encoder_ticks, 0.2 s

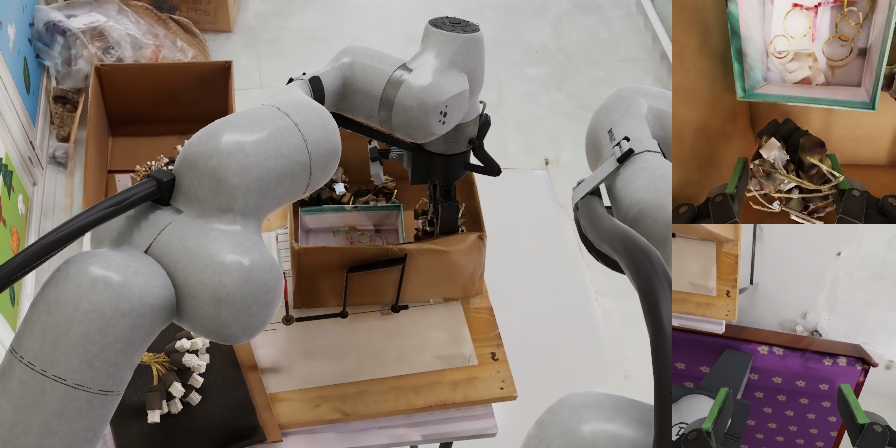R joints -20 -27 -5 -145 -1 118 -40, 360 -440 292, 1 3 -100, 30 -95 -2, 85. L joints -30 60 -16 -54 3 101 -132, 545 -218 93, -27 -2 -96, 96 5 -27, 65. Camera -183 -49 1120, 58 -1 -81, -1 -100 0
1821,1739,1991,400,2041,3387,1595,85,1706,2729,1865,1433,2088,3200,549,65

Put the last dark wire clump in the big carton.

1821,1739,1991,400,2041,3387,1595,85,1710,2727,1868,1400,2086,3235,538,26
